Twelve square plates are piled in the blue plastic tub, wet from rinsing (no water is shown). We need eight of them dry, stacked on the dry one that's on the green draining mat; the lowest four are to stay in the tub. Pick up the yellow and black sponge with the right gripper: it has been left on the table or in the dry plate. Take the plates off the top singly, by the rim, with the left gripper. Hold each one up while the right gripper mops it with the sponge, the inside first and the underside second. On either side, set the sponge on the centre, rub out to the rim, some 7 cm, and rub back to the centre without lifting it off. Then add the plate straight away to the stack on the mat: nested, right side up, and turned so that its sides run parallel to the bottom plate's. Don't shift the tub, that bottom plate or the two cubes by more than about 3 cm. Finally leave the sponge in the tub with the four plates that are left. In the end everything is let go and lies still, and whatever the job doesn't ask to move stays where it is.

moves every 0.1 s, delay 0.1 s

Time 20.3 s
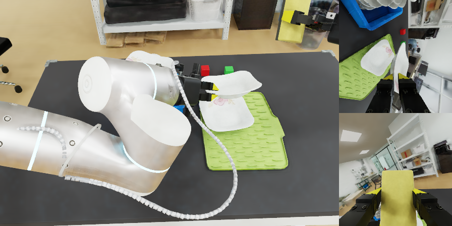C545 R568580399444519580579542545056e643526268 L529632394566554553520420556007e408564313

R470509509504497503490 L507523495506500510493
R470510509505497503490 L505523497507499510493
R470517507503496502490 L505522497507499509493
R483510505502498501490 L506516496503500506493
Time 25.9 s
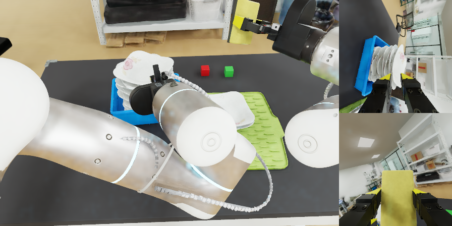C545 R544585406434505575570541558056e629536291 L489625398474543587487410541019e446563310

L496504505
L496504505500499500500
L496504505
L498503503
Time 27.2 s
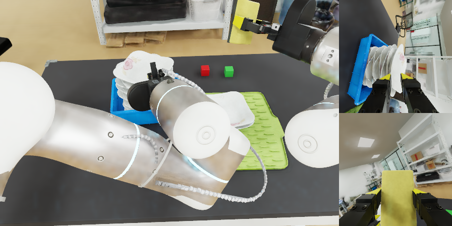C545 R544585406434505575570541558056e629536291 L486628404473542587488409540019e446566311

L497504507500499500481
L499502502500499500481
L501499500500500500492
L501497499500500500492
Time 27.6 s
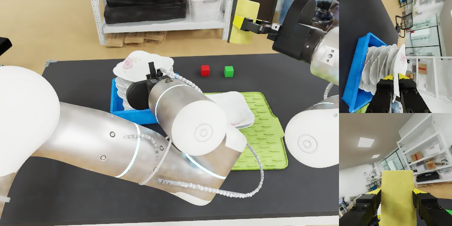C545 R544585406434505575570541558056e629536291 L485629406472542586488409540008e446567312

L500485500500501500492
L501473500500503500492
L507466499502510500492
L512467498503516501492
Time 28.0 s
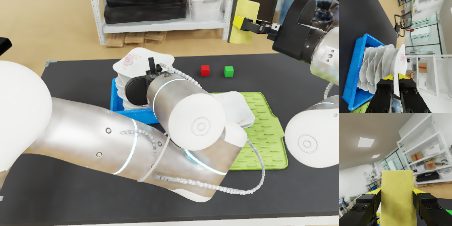C545 R544585406434505575570541558056e629536291 L487622406478541588492409541008e443563311

L515479494502518502492
L518487493501518502492
L521496492501518503492
L521498493501518502492
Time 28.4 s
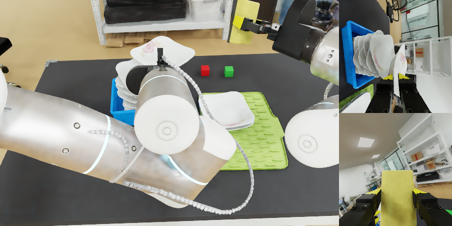C545 R544585406434505575570541558056e629536291 L496617405499539592505408539008e435557309

L521499493501518502492
L519495494501518502492
L518491494501518503492
L517486495501517502492
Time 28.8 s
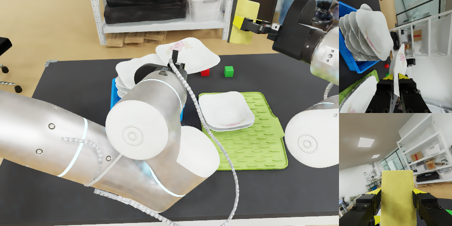C545 R544585406434505575570541558056e629536291 L508617402524538589519408534008e426555309

L517480495502517501492
L516477496502517501492
L514476497502517501492
L513473498502517501492
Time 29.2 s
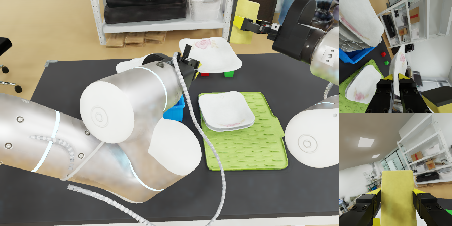C545 R544585406434505575570541558056e629536291 L519611398549539578533409524008e415552307

L512473498502517501492
L512471499502517501492
L512471500502517500492
L511468501502516500492
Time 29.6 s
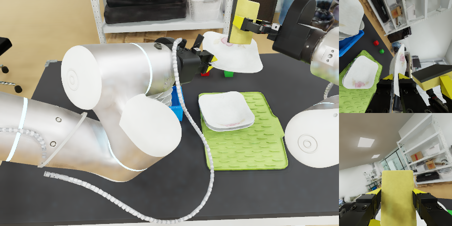C545 R544585406434505575570541558056e629536291 L527605395566540563541410514008e405551305

L502477504502508499492
L495484507
L498494502
L500496500
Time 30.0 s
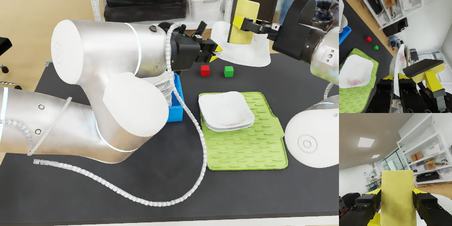C545 R544585406434505575570541558056e629536291 L529599396573539557542410508008e400552304

L501495500
L501495500
L501496500
L500497500
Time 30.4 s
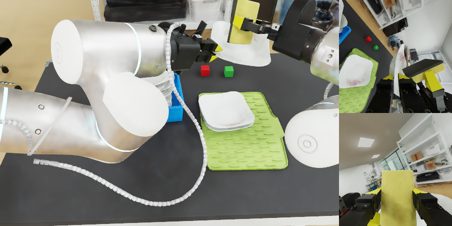C545 R544585406434505575570541558056e629536291 L529599396573539557542410508008e399552304

L500498500
hold
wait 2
R500511502499500502490
R500523504498500504490
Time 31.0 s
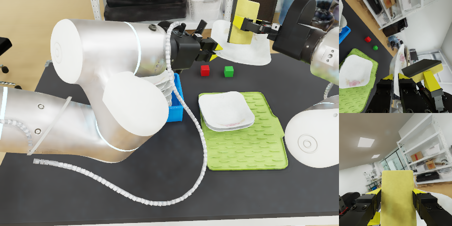C545 R544586406434504575569542558056e630537292 L529598396573539557542409508008e399552304

R510521510497500503490
R519511514498500502490
R527501518499500503490
R529500518498501503490
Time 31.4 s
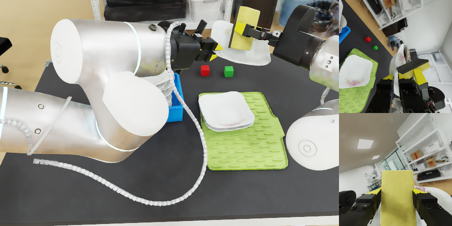C545 R547591409433504574567546558056e633542295 L529598396573539557542409508008e399552304

R532493517
R528485514
R528486514
R526492515
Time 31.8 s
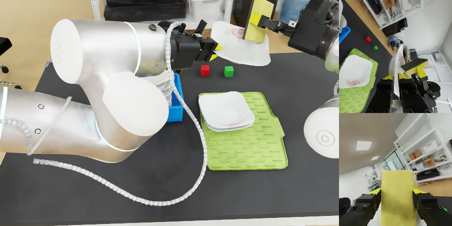C545 R558588416433504574566549557056e642546294 L529598396573539557542409508008e399552304

R509502505500500501490
R493508496499500502490
R479514488498499502490
R471516485
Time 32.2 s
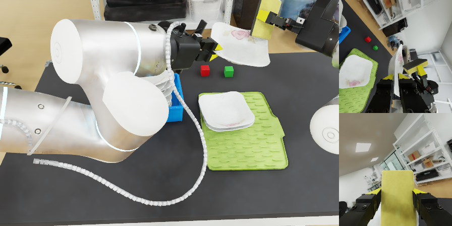C545 R558590416434503575566551556056e642548294 L529598396573539557542409508008e399552304

R471512484499499501490
R471507483499499501490
R471502482499498501490
R472500481
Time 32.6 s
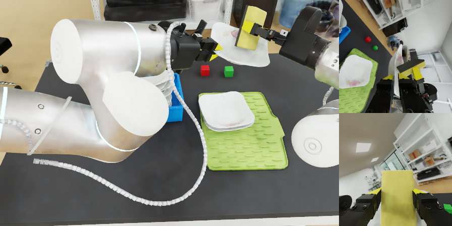C545 R550593411434503575565552556056e636545296 L529598396573539557542409508008e399552304

R493489485499500499490 L500500501497500498493
R510478487499501497490 L500500501495500496493
R517477493501502498490 L498499502496499497493
R523483493499503498490 L497501502493499496493
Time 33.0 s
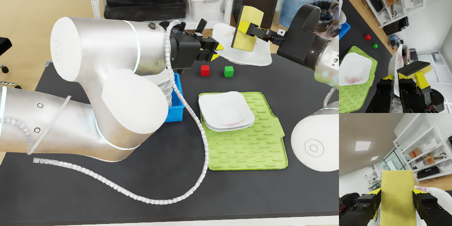C545 R548589406434505575566552555056e635540291 L529598396574538555539409511008e398552304

R530491491496503497490 L498501501490499493493
R535485490497504497490 L498499502490499492493
R537490489497504496490 L498501501488499492493
R535493487496503495490 L498501501487499492493
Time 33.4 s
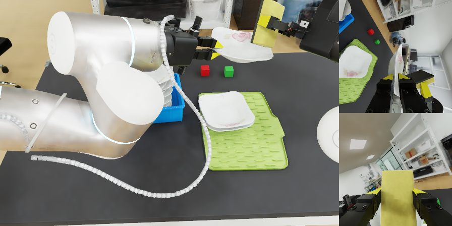C545 R560585403438512577571551549056e642534280 L529598396577539551530408524008e396554305

R532496489496503496490 L497500501490499493493
R527505489496503496490 L497500501489499492493
R523519487494504494490 L498502500485499490493
R514515490496502496490 L498501501491499493493
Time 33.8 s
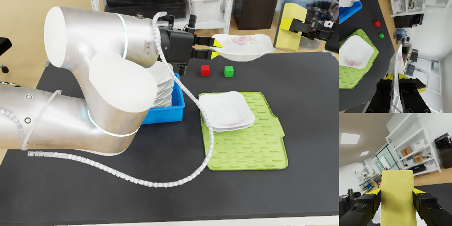C545 R572588399443523579577548542056e648530269 L529598396581538545519411541008e393556305

R501516490497502496490 L498500502492499493493
R499529490495503494490 L500502500487500491493
R494523491496501495490 L499503500490500493493
R495522489498502495490 L497502501490499493493
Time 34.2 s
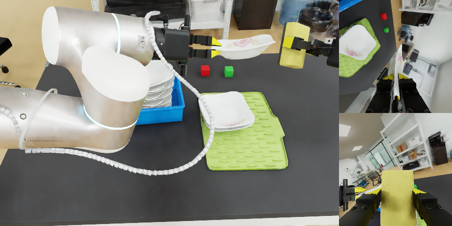C545 R573596395447531579581545536056e643526267 L529598397585535540509416554008e389560306

R496528486497503493490 L499502500486499491493
R492524487497501494490 L499503500490500493493
R485518492498501495490 L499502501491499493493
R478523494498503494490 L500503500487499491493
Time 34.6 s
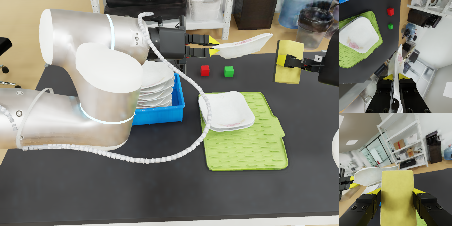C545 R572605391452537580586541532056e632522270 L528598397587532537500424565008e386563307

R477520495499501494490 L501504498489500493493
R473517498500501493490e454496514 L500503499490500493493
R472516502501503494490 L501502499488500492493
R465508502501500496490 L500503499490500493493
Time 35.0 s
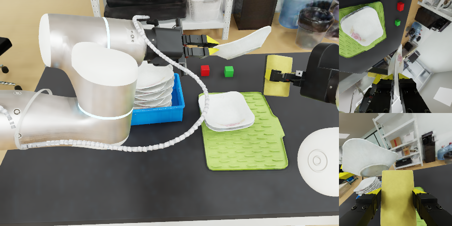C545 R565614390460542581590534527056e615520275 L528598397590527533492436577008e384567308

R472502509501500496490 L500503500493500495493
R477493516503501496490 L501503499493500496493
R496493522503499496490 L501503498496500498493
R516497523502497497490 L501502499
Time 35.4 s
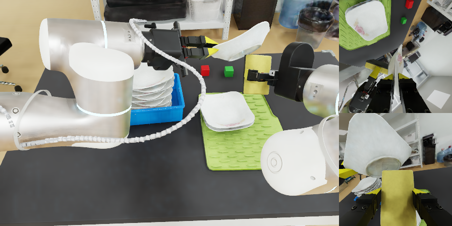C545 R554614394462542582592528528056e600520279 L528599397592525531487445582008e383570309

R534500525501498500490 L501502498
R536501526501498500490 L501503498
R525499518 L501503498
R516494519501500501490 L502503498
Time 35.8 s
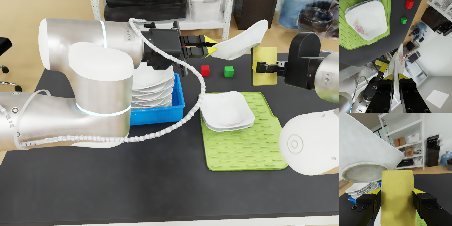C545 R564614403459542581591525533056e612524283 L528598398592524531487445583008e382570309

R509490525502497500490 L501502498
R512487528502497500490
R513488526
R505493508
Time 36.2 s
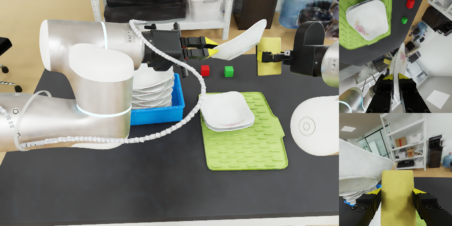C545 R567612412456542580590524536056e619527285 L528599397592524530487445583008e382570309

R497500490
R490506478
R488509475
R479504478501497498490
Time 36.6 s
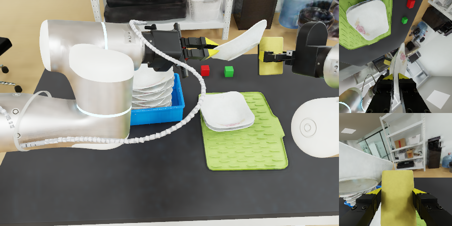C545 R567612408457540581590525536056e619526284 L528599397592524530487446583008e382570309

R472499482501496498490
R468496483501495498490
R468494482502495499490
R490498477498502503490 L502510500504499505493
